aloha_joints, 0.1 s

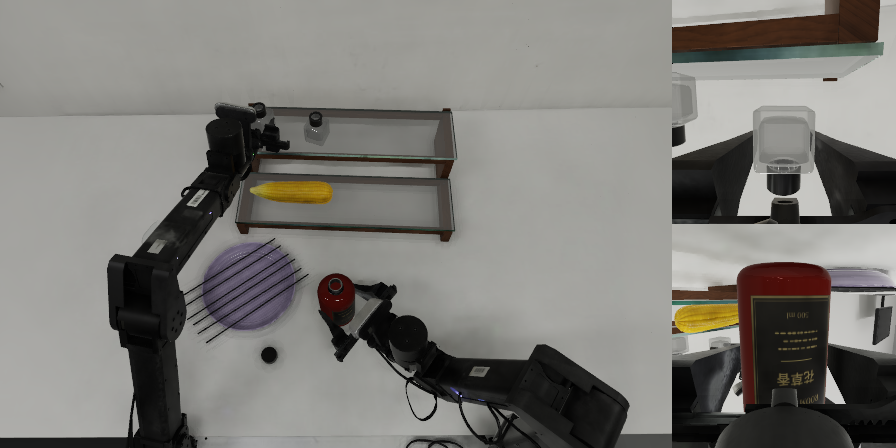R joints 51 92 22 57 2 -1, 263 7 81, 63 74 -21, -76 65 0, 69. L joints -11 125 100 8 2 1, 636 163 173, 93 -22 -31, 23 97 0, 44. Camera -10 -7 906, 47 1 -88, -1 -100 -2
[-0.200, 2.184, 1.746, 0.138, 0.032, 0.014, 0.50, 0.898, 1.599, 0.392, 0.997, 0.036, -0.021, 0.79]

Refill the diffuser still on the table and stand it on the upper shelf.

[-0.197, 2.218, 1.736, 0.183, 0.003, -0.005, 0.00, 0.890, 1.683, 0.371, 1.116, 0.026, -0.027, 0.32]
